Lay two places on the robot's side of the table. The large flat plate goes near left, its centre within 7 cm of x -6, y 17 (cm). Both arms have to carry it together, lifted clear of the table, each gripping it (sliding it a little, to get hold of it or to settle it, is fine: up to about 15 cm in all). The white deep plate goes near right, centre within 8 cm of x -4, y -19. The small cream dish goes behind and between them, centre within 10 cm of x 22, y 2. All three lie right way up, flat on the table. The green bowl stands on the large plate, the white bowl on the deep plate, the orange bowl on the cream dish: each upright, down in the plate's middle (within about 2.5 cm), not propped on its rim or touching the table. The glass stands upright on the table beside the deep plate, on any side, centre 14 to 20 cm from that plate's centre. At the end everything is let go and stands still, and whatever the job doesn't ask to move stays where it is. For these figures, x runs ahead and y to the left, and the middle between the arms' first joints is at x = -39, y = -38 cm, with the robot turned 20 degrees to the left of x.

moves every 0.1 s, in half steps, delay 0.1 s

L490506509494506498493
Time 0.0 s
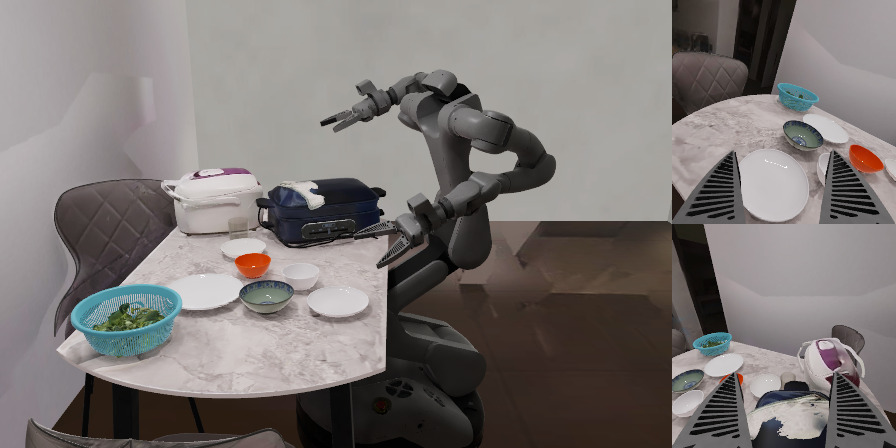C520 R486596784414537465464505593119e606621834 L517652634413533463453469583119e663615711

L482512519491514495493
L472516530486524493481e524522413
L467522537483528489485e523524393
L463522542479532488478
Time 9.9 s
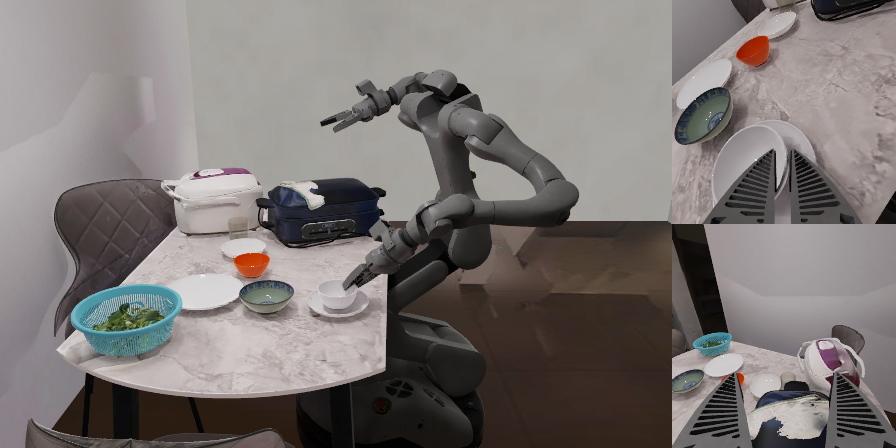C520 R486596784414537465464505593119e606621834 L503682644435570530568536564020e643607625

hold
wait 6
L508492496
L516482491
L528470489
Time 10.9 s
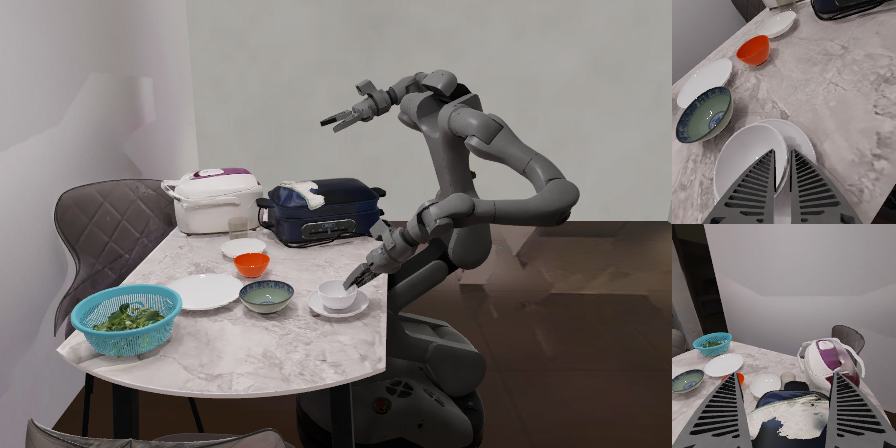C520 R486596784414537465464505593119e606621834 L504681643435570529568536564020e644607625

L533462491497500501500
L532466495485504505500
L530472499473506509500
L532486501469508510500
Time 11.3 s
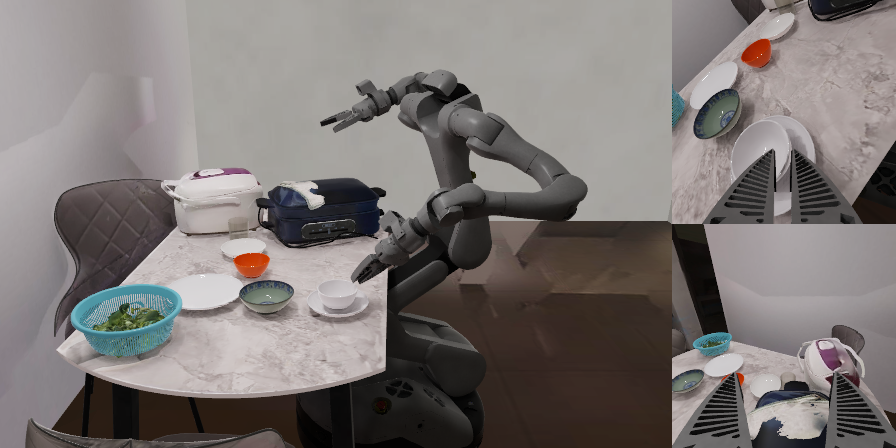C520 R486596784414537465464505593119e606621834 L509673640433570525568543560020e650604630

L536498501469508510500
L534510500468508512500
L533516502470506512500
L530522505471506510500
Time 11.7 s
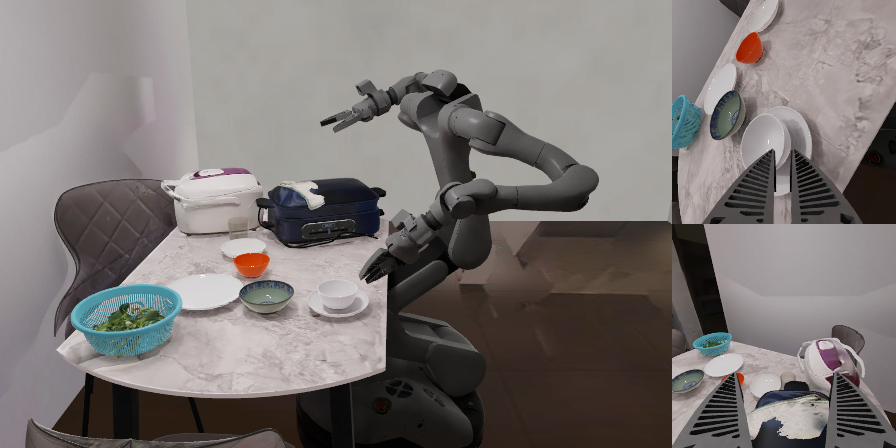C520 R486596784414537465464505593119e606621834 L515673639428569511566561544020e660600637

L529524502469508510500
L523524502471508508500
L520526503476506508500
L514518503481504506500
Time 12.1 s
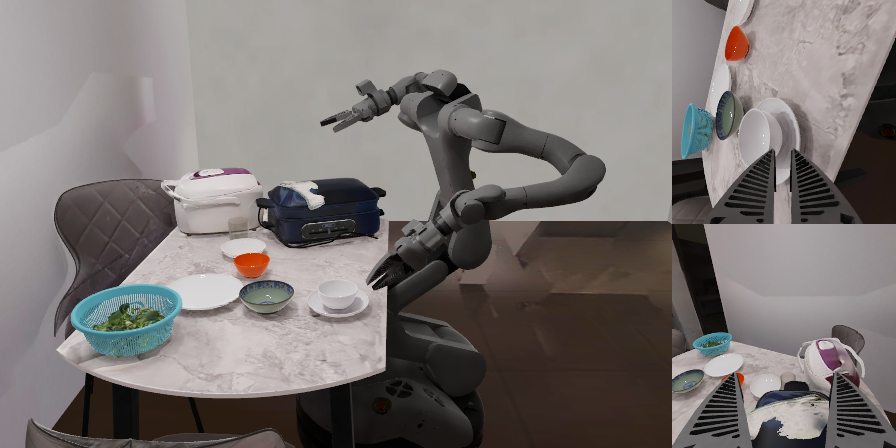C520 R486596784414537465464505593119e606621834 L520678639424565500563574525020e666596644

L512516502486504503500
L507512498490502505500
L505514498490502505500
L504512500490502503500
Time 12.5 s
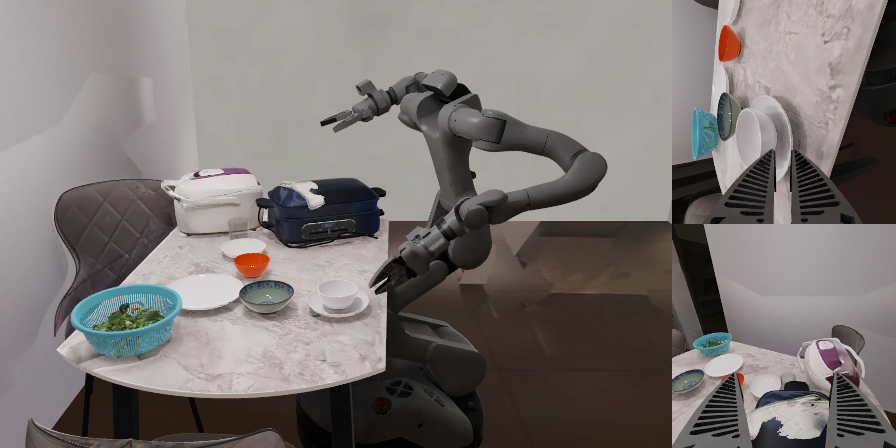C520 R486596784414537465464505593119e606621834 L521681640422562495561578516020e667595646

L504512500492502504500
L506512496492502504500
L506510496493502502500
L502506501
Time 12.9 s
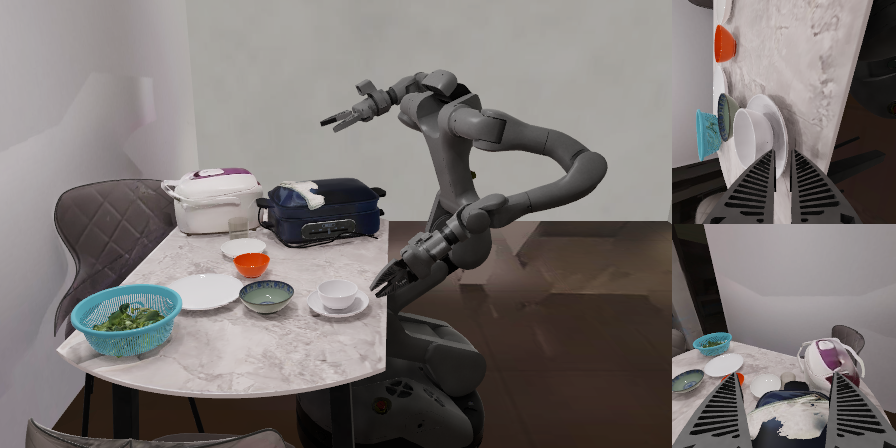C520 R486596784414537465464505593119e606621834 L522684639420560492559580511020e667596646

hold
hold
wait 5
L492504499
L482510497
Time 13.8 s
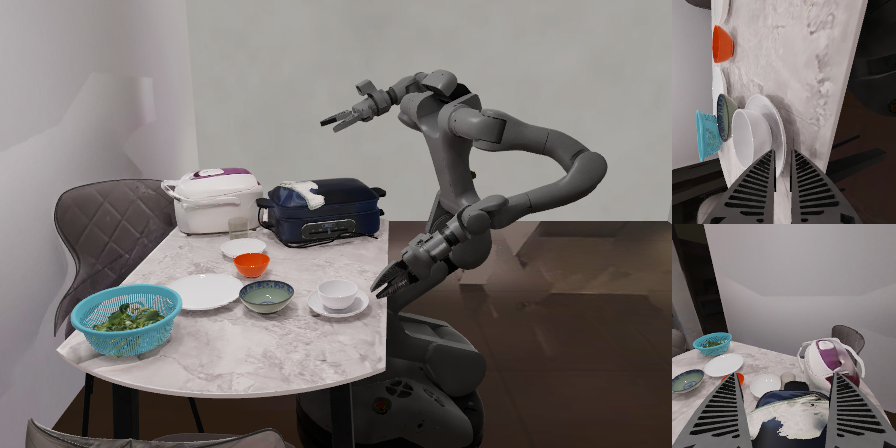C520 R486596784414537465464505593119e606621834 L522684639420560492559580510020e667596646

L475516493
L469518491
L469518491
L471516491
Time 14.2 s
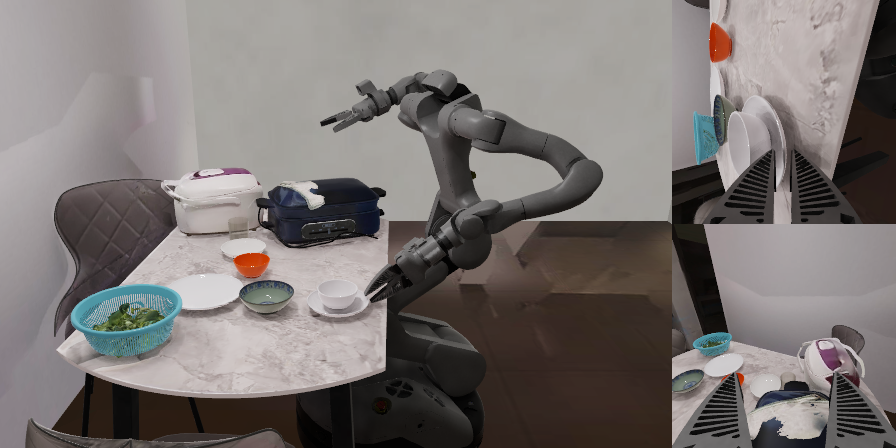C520 R486596784414537465464505593119e606621834 L518688639420560493559580510020e664601643

L479512492
L488506493
L496504494498498499479
L500502496498498499479
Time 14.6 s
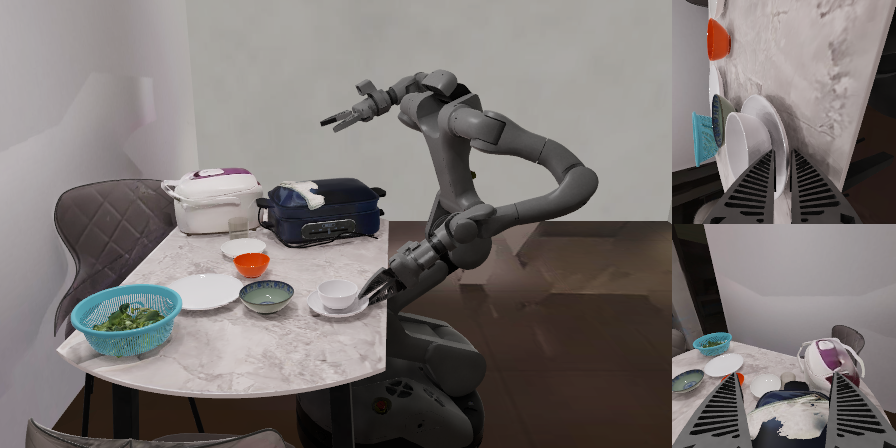C520 R486596784414537465464505593119e606621834 L514690639420560492559580509013e661605641

L499500497500500500495
L499498497500500500495
L499496497500500500495
L499490502
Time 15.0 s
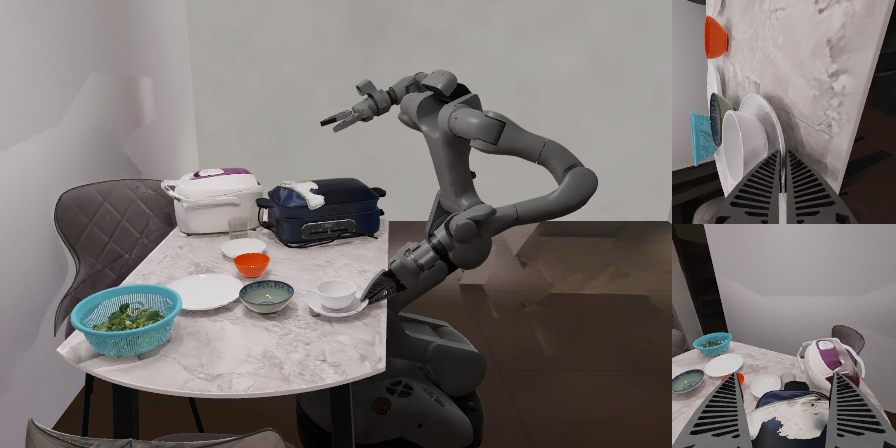C520 R486596784414537465464505593119e606621834 L514691638420560492559580509005e660605641

L499484504
L499476508
L501468509
L501468509
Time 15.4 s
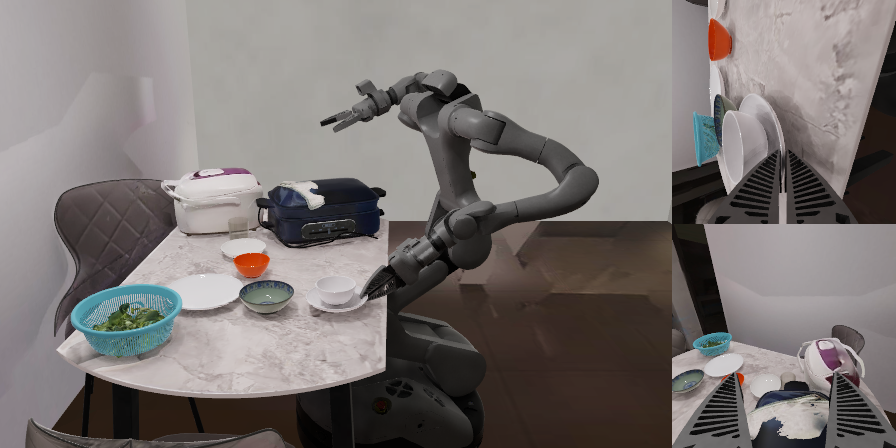C520 R486596784414537465464505593119e606621834 L514687639420560492559580509005e661604641

L501474509
L502486505
L502496501
hold
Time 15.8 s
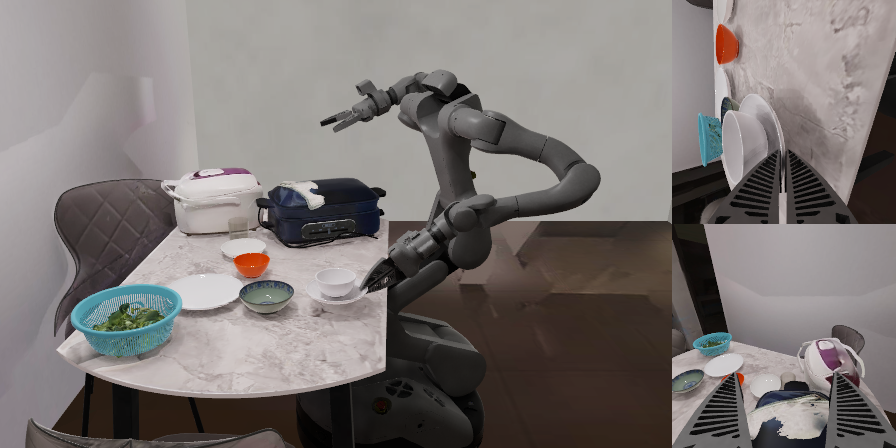C520 R486596784414537465464505593119e606621834 L514683641420560492559580509005e662602641

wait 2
L500498513500504500495
L497498526500508500495
L492496550499516502495
L488494566499522502495
